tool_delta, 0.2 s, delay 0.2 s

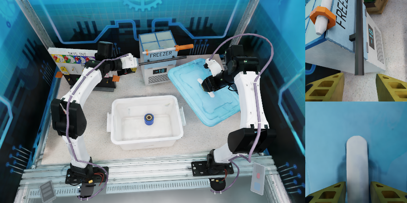R 252 667 501, -32 89 33, 85 12 50, 24. L -95 689 655, 70 51 50, 17 57 -81, 35. Camera 945, 0 85 53, 100 0 0

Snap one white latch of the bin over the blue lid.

R492435489504500486486 L500500500500500500501
